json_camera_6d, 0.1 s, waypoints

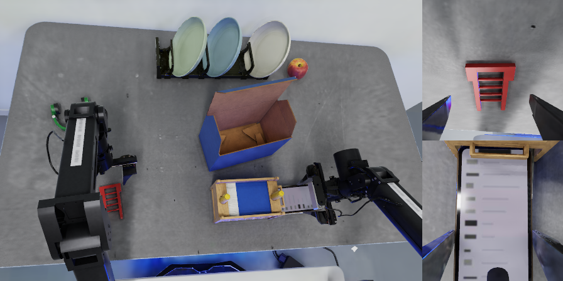R 277 171 864, -48 34 81, -10 -94 34, 80. L -278 118 780, -7 70 72, 96 -16 24, 79. Camera 860, 17 -35 -92
{"right": {"position": [0.277, 0.171, 0.864], "rotation": [-0.873, -0.077, -0.482, -0.104, -0.936, 0.337], "gripper": 0.080}, "left": {"position": [-0.278, 0.118, 0.780], "rotation": [-0.282, -0.701, 0.655, 0.957, -0.157, 0.244], "gripper": 0.079}}

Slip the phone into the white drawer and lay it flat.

{"right": {"position": [0.250, 0.171, 0.864], "rotation": [-0.877, -0.088, -0.473, -0.088, -0.937, 0.339], "gripper": 0.039}, "left": {"position": [-0.277, 0.119, 0.780], "rotation": [-0.287, -0.701, 0.654, 0.956, -0.162, 0.245], "gripper": 0.080}}
